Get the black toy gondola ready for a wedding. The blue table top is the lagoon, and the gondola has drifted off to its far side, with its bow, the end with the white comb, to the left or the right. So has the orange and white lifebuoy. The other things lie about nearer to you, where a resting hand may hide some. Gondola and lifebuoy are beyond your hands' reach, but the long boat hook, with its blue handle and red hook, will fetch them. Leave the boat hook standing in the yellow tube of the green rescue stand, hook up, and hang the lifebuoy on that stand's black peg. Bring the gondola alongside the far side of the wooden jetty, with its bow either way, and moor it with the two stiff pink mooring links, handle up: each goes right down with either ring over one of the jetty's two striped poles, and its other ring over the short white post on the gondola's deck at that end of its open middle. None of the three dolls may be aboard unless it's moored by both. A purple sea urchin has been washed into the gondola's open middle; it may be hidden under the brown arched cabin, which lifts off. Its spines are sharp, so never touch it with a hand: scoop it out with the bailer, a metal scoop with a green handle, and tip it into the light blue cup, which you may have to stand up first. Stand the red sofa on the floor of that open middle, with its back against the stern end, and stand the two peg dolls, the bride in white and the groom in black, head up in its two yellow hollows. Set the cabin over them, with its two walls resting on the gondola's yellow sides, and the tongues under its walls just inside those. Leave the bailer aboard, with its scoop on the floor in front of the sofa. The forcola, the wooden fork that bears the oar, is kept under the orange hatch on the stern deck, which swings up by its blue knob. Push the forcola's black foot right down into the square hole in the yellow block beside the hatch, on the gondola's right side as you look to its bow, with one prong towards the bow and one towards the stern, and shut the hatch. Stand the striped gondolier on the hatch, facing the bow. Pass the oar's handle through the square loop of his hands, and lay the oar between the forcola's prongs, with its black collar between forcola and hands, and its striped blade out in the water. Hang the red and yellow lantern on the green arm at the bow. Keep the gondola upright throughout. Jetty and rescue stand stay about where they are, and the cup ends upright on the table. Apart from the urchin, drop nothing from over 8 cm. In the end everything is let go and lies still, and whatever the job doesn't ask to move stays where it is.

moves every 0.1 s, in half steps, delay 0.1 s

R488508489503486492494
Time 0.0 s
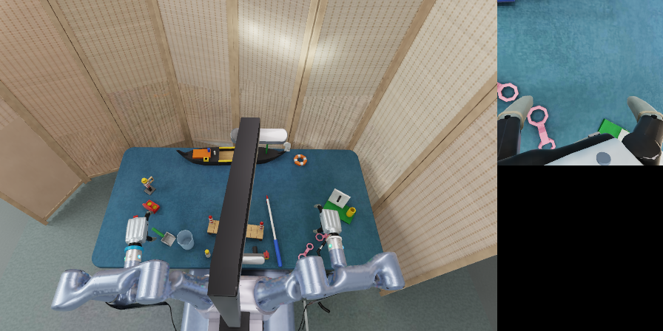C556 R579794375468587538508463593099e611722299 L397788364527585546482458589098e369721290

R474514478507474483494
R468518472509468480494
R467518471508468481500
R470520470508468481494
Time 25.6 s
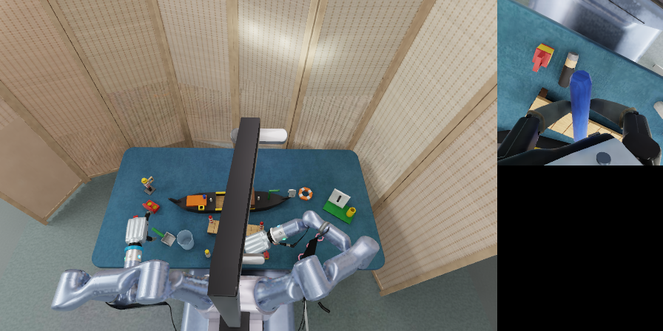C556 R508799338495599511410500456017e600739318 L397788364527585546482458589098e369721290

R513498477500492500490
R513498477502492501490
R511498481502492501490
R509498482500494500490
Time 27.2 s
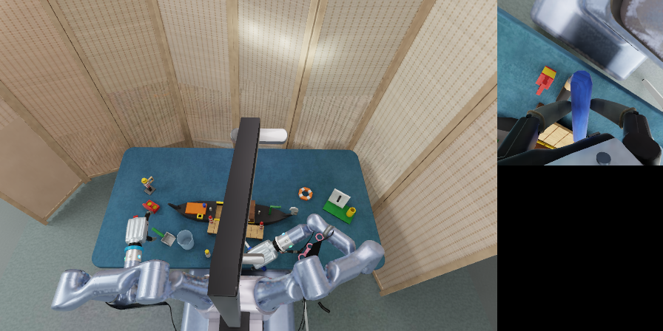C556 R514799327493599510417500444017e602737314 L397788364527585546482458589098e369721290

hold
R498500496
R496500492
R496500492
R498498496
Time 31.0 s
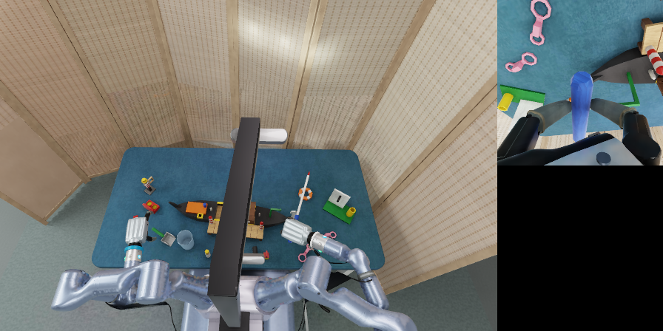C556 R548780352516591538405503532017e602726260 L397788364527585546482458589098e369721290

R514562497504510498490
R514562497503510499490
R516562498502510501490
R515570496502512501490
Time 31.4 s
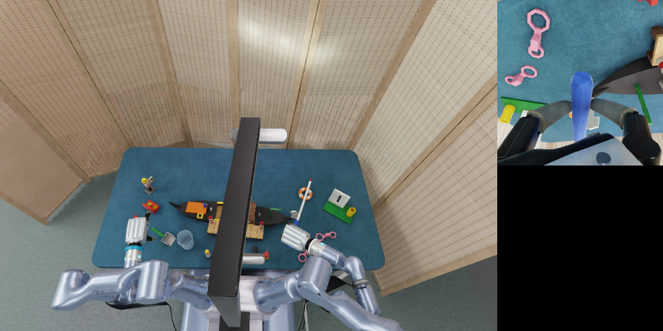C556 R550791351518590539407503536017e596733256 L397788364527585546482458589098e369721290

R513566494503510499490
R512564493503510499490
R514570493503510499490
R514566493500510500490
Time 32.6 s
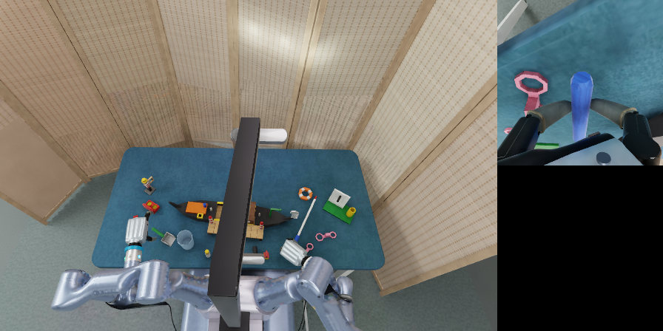C556 R553823346522589540411501546017e578752252 L397788364527585546482458589098e369721290

R506522502
R506514502
R506512502
R508516503e507498504
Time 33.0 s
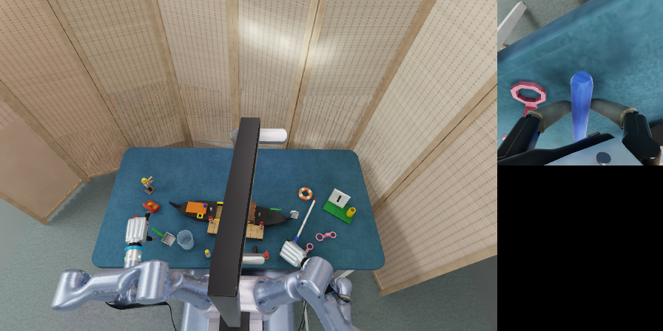C556 R553826346521589540411501546017e578754253 L397788364527585546482458589098e369721290

R508520503e508500506
R510520499
R510514499
R506508502
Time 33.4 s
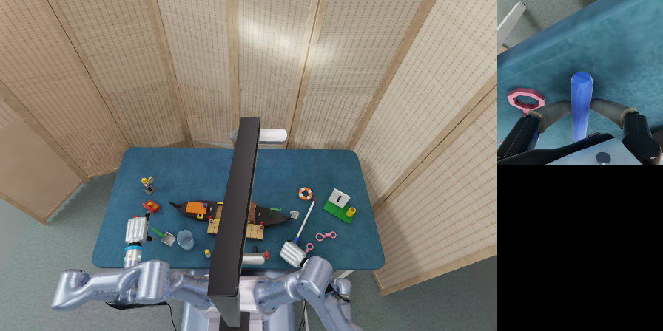C556 R553828346521589540411501546017e578754254 L397788364527585546482458589098e369721290

R506506502
R506506502
R506506502
R506504502
R506504502
R506504502
R509506501
R509506501
R507504500
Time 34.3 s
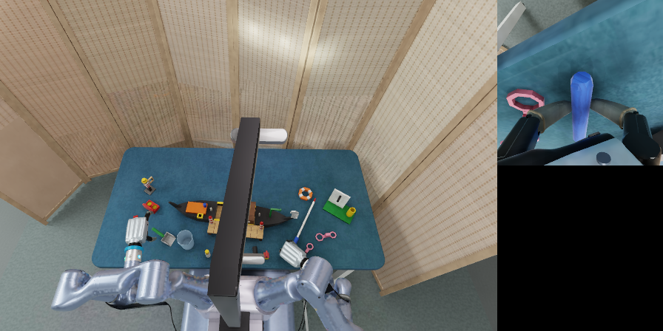C556 R553829346521589540411500546017e578754254 L397788364527585546482458589098e369721290

R506504502
R506504502
R506504502
R506504502499504497522
R506504502499504497522
R503502499500502500516
R502504497500500500505
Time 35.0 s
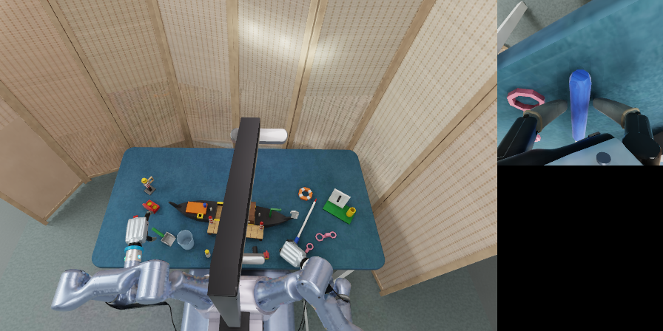C556 R553829346523589540412501548027e578754254 L397788364527585546482458589098e369721290

R504504498
R504502501
R504502501
R502488497
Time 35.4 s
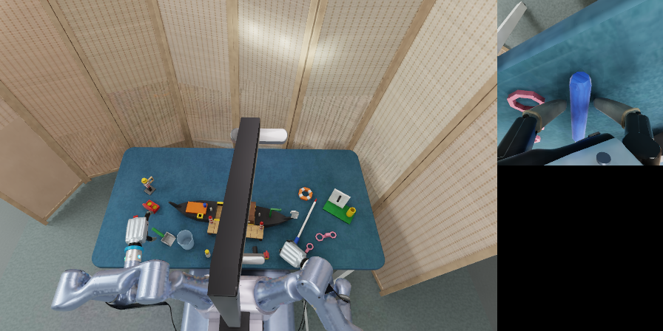C556 R553829346522589540412501547029e578754254 L397788364527585546482458589098e369721290

R499472494
R501460488
R502454487
R504464493493500500500
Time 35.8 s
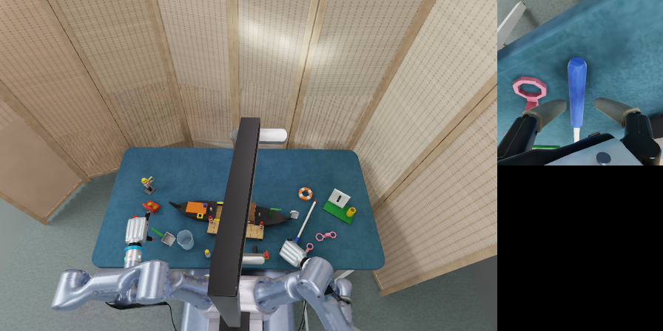C556 R552822345521589540412500547029e579751252 L397788364527585546482458589098e369721290

R509476501488500504500
R518486517477500509500
R523490527471502514500
R527492532473500511505
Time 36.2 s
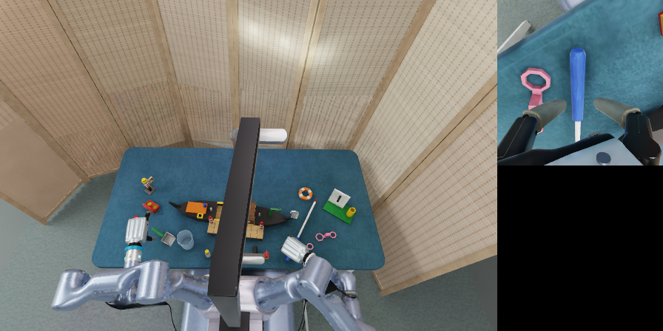C556 R552817346514595528412499548029e587746255 L397788364527585546482458589098e369721290

R526498529473500511505
R526500529475500512505
R523500530475500512500
R522500529475500512500
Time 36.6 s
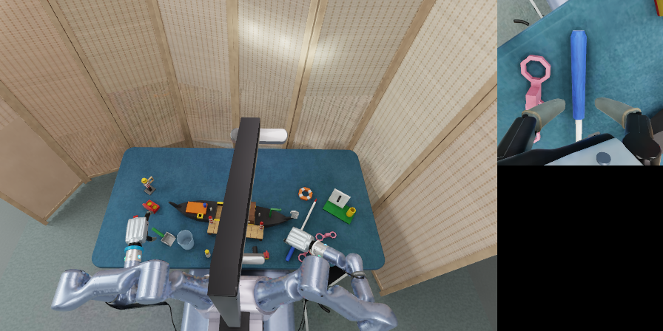C556 R556816352504600508413499549031e599743269 L397788364527585546482458589098e369721290

R522498529475500512500
R521498526475502512500
R518498524479502510500
R514500519484500509500
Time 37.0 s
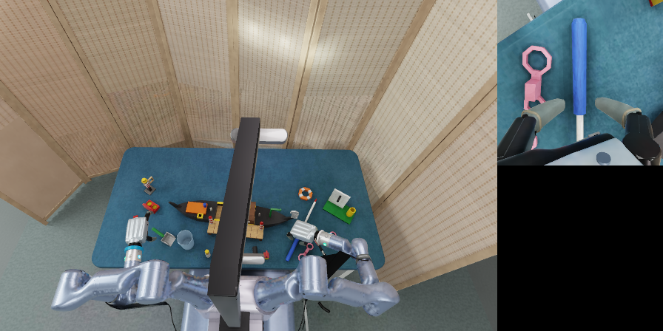C556 R559816357494599490413500550032e605741283 L397788364527585546482458589098e369721290

R509502511491500503500
R508500510491500503505
R509500511489500505505
R512500515489502505500
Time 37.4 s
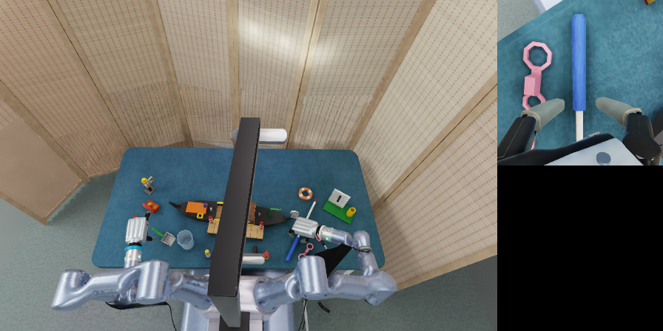C556 R561816359489598482413500550033e605740291 L397788364527585546482458589098e369721290

R511502512488502507500
R509502508489500505500
R504502505
hold
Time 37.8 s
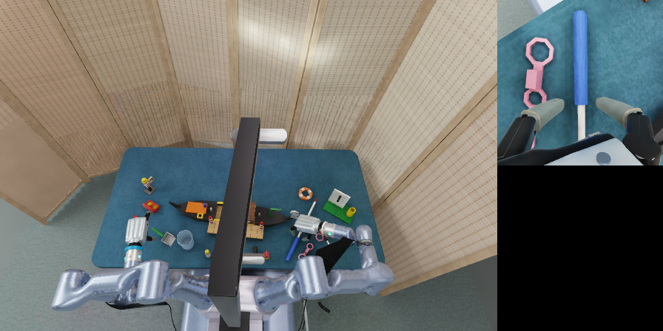C556 R562816361485596475414500550034e605741298 L397788364527585546482458589098e369721290

hold
hold
R501524498
R499548494
R497554493
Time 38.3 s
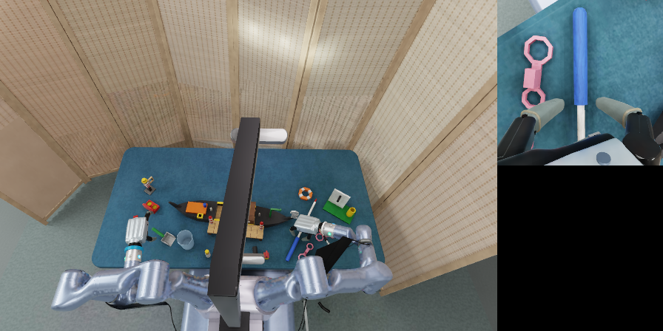C556 R562818361486596475414500550034e604742299 L397788364527585546482458589098e369721290

R496546495
R497536498
R498530496
R498516499
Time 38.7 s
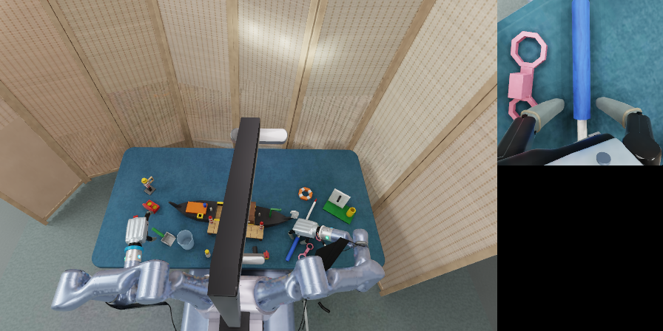C556 R562827360485596475414500551034e601747301 L397788364527585546482458589098e369721290

R498506499
hold
hold
hold
R500500500501498498463
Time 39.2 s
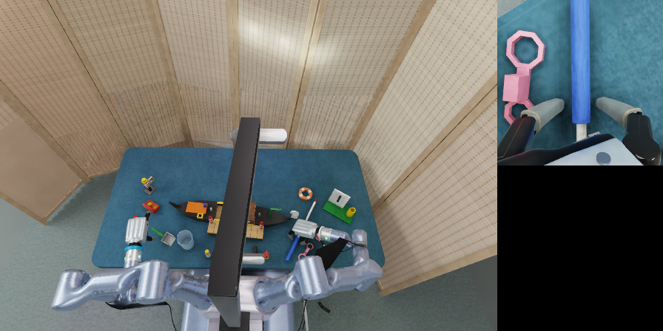C556 R562828360485596474414500551034e600748302 L397788364527585546482458589098e369721290

R503500499501498498463
R503500499501500498488
R504500501500500500488
R504500501500500500488
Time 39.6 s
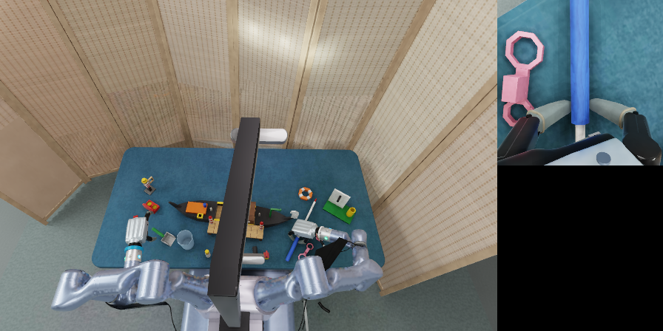C556 R561828360486596475413500550017e600748302 L397788364527585546482458589098e369721290

R503486502
R502472501
R504452501
R506440502
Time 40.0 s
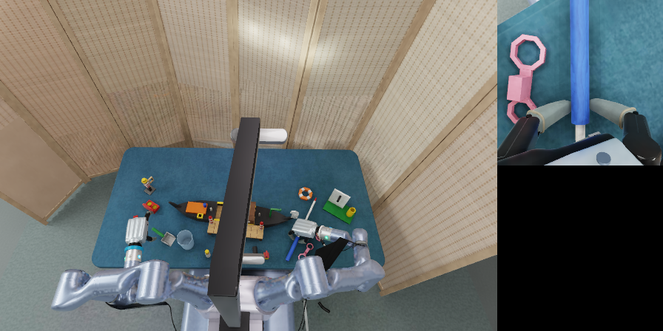C556 R561825360485595474413500549017e601746301 L397788364527585546482458589098e369721290

R507460504
R508486503
R506500502
R504500501
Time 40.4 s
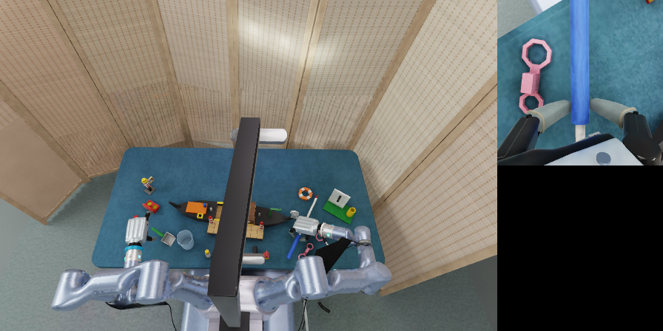C556 R561818360486596475413500549017e604742298 L397788364527585546482458589098e369721290

hold
hold
hold
R526482508511504491490
R550464515522508481490
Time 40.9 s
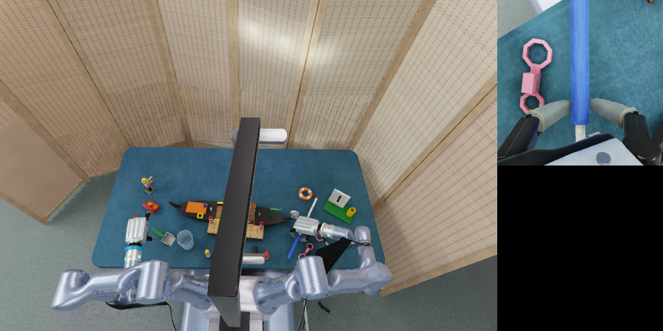C556 R562818360486596476413500550017e605741297 L397788364527585546482458589098e369721290

R567456516527510475490
R568458514525510473490
R565458515527510475490
R565458517527510475490
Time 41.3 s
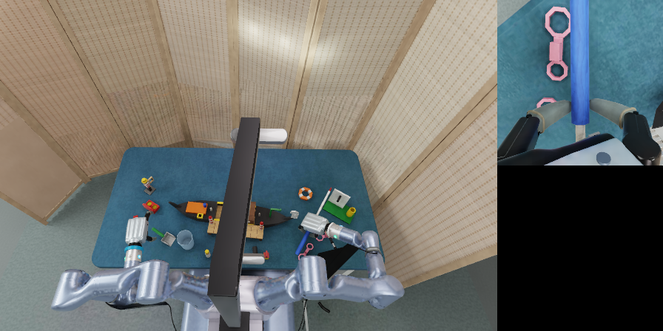C556 R573810363501600494417504555017e607735285 L397788364527585546482458589098e369721290

R565458515526510476490
R565458515527508475490
R563458513527508475490
R562458515526510476490
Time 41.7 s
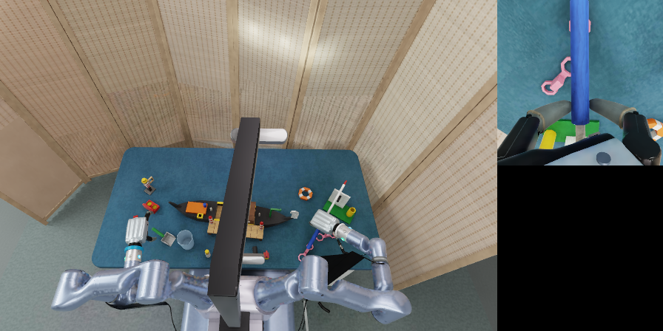C556 R586801367519597513421508560017e607731275 L397788364527585546482458589098e369721290

R564458516526510476490
R562458515526510476490
R559458516526510479490
R559458516526510479490
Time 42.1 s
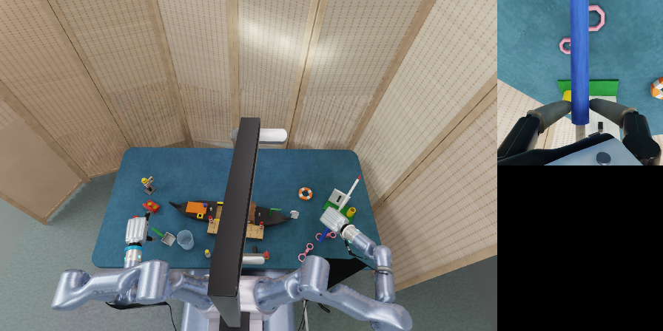C556 R598793370537589528426509566017e603732267 L397788364527585546482458589098e369721290

R562458515527510477490
R564456516528510476490
R563464521527512477490
R561470527527512477490
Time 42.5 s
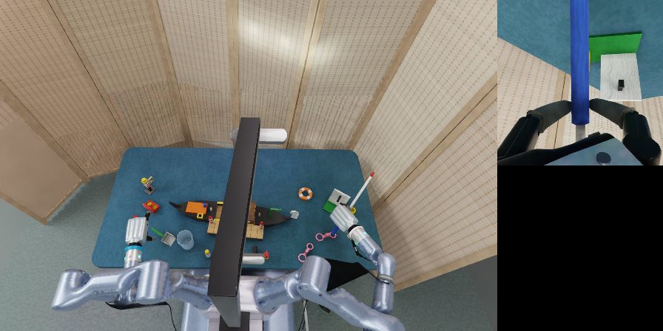C556 R610784374553574542431508572017e599737262 L397788364527585546482458589098e369721290

R541484518516508487490
R538490526517506490490
R548490540522506481490
R534494528517506490490
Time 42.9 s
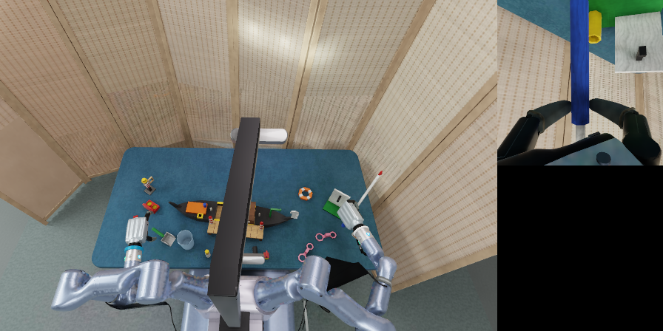C556 R621781379564559549436507576017e596744264 L397788364527585546482458589098e369721290

R527502532514506490490
R534506542516506487490
R530510537514506490490
R522508532512504493490
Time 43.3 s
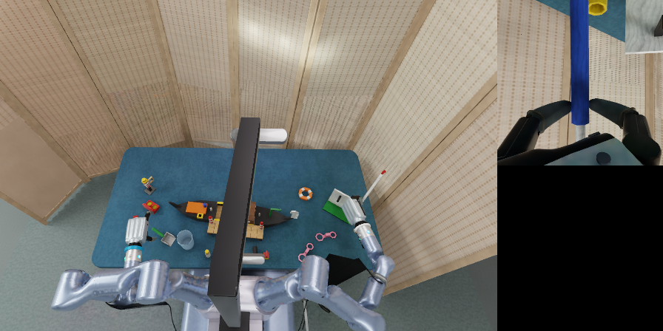C556 R628781386572547552439504579017e593752270 L397788364527585546482458589098e369721290

R519506529511502495490
R517508526509502497490
R513506521507502497490
R508504517507502497490
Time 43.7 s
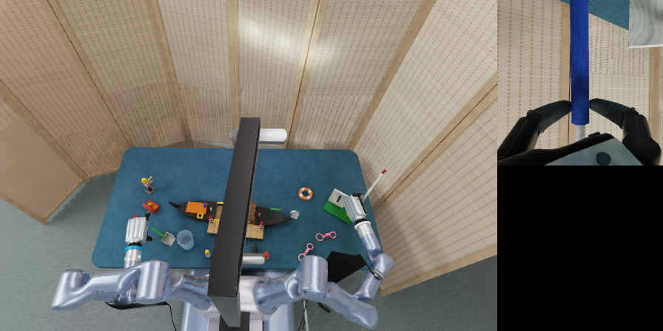C556 R632783391575540553441502581017e592757277 L397788364527585546482458589098e369721290

R507502514507502497490
R507504512
R507502512503502499490
R508500513504500498490
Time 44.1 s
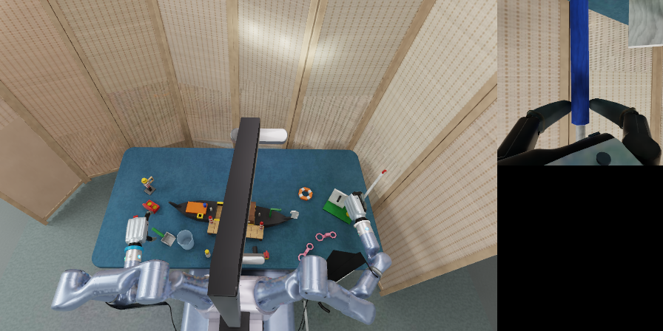C556 R633784394576537554442501581017e591758281 L397788364527585546482458589098e369721290

R508502513505500496490
R506500506
hold
hold
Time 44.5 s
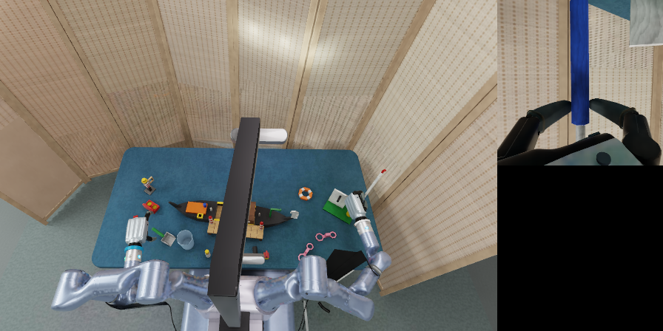C556 R635784395577534554442501581017e591759283 L397788364527585546482458589098e369721290

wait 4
R499506502
R501510503499500502490
R499514504
R499512504
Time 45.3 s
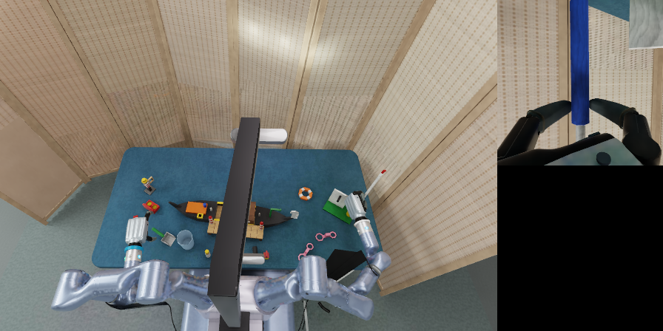C556 R635785396577534554442500582017e590759284 L397788364527585546482458589098e369721290

R501514503
R499516502501500503490
R499518502
R499516502
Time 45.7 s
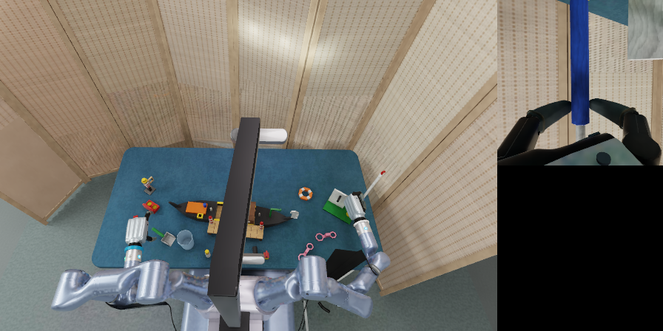C556 R635788396576535554442500582017e590760286 L397788364527585546482458589098e369721290

R500522500
R499524502
R500534500
R501534498
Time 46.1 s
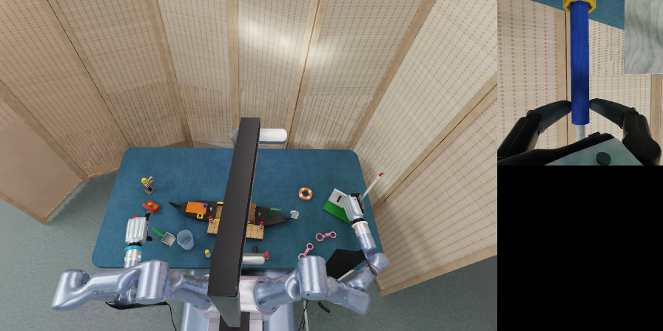C556 R634792396576535555442499581017e590761288 L397788364527585546482458589098e369721290

R501530498
R501524498
R500514500
R500512500
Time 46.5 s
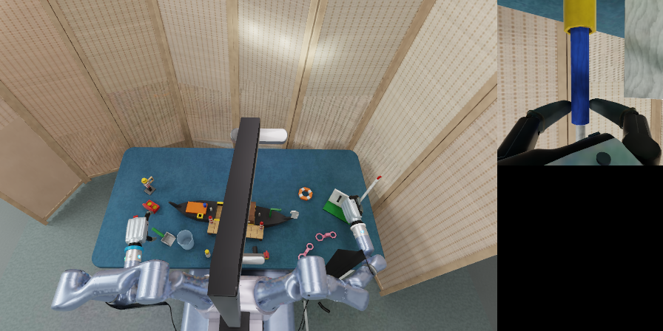C556 R635797396576535555442499581017e589761291 L397788364527585546482458589098e369721290

R500512500
R500516500
R500514500
R500514500
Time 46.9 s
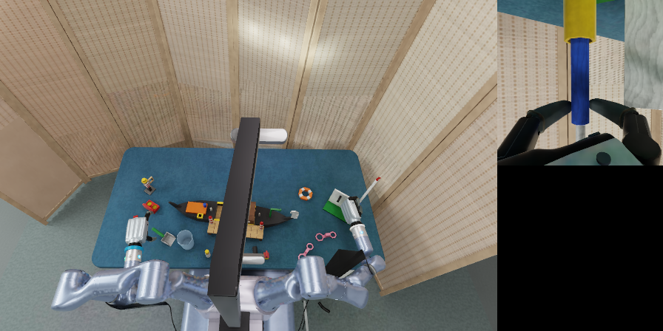C556 R635800396576535554442499582017e589761293 L397788364527585546482458589098e369721290

R500508500
hold
hold
hold
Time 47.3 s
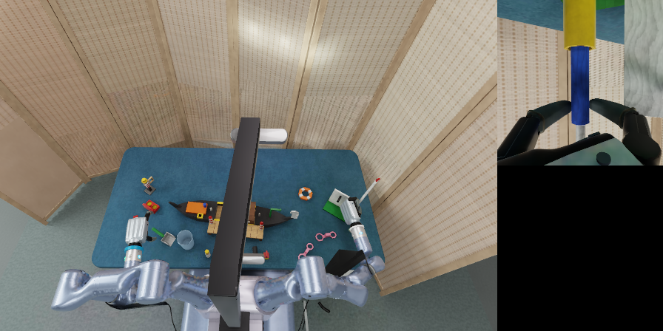C556 R635801396576535554442499582017e589761294 L397788364527585546482458589098e369721290

R502498501498500499522
R502498501498500499522
R500500500501500498515
R502504497
hold
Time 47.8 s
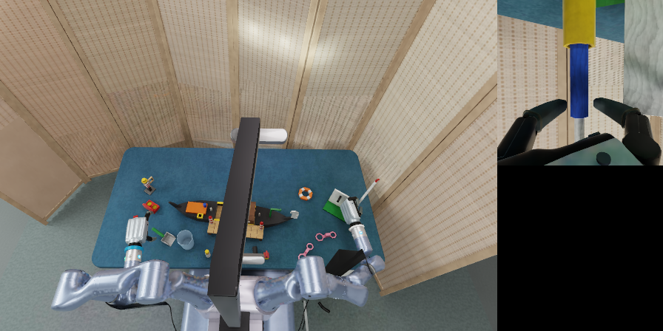C556 R635801396576535554442500581028e589761294 L397788364527585546482458589098e369721290

hold
hold
R490486493
R482468488
R469458482496502502505
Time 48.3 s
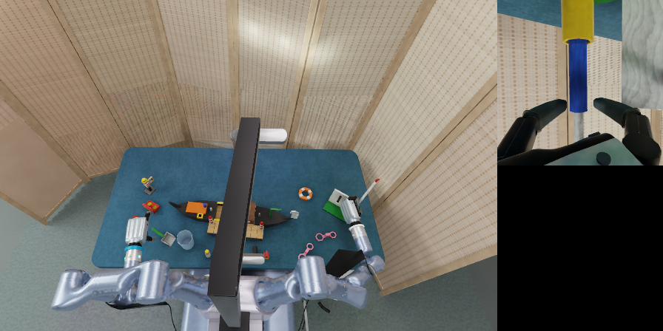C556 R633798396576535555442499581028e588762291 L397788364527585546482458589098e369721290

R463456480495502504505
R451468501488504514514
R445488521482506527514
R443494534481504525519
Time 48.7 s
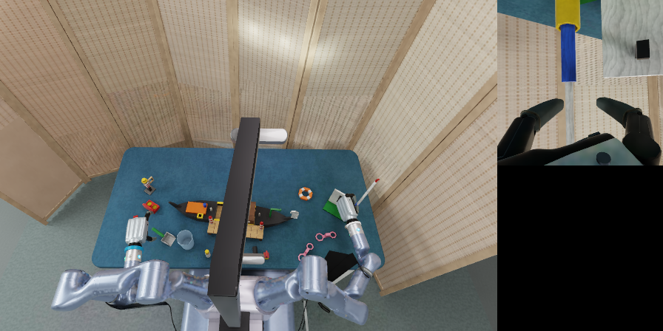C556 R624791395572547551444497583037e587761280 L397788364527585546482458589098e369721290

R448498535479506527514
R448504538479506527519
R444508540481504525514
R448518538481504525516
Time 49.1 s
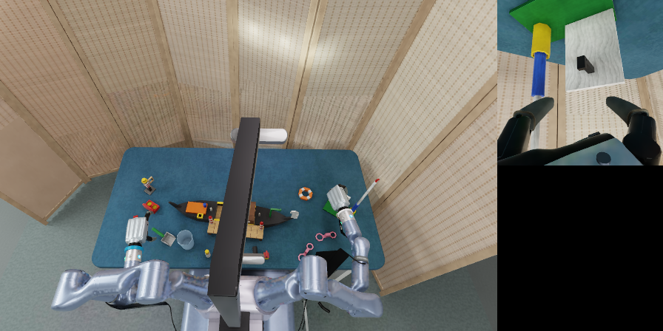C556 R612792402560570539448496586057e596752282 L397788364527585546482458589098e369721290

R448522538481504525512
R470514523488502514507
R476522522489502512509
R466538525484506523509
